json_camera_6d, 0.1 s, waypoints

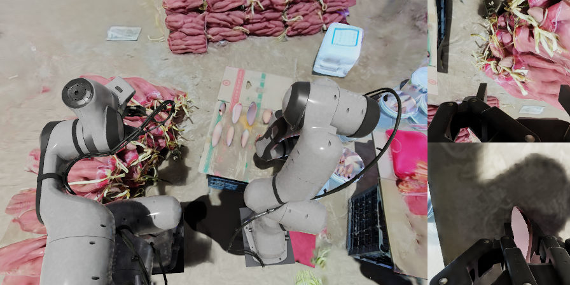R 276 55 1247, 0 47 88, -97 -20 11, 28. L -306 -98 859, -4 2 100, -100 5 -4, 89. Camera 1138, 0 -47 -88
{"right": {"position": [0.276, 0.055, 1.247], "rotation": [-0.233, 0.856, -0.461, -0.972, -0.205, 0.112], "gripper": 0.028}, "left": {"position": [-0.306, -0.098, 0.859], "rotation": [0.047, 0.999, -0.019, -0.998, 0.046, -0.044], "gripper": 0.089}}

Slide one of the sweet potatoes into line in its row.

{"right": {"position": [0.294, 0.047, 1.231], "rotation": [-0.229, 0.857, -0.463, -0.974, -0.200, 0.111], "gripper": 0.000}, "left": {"position": [-0.306, -0.098, 0.859], "rotation": [0.046, 0.999, -0.019, -0.998, 0.046, -0.044], "gripper": 0.089}}
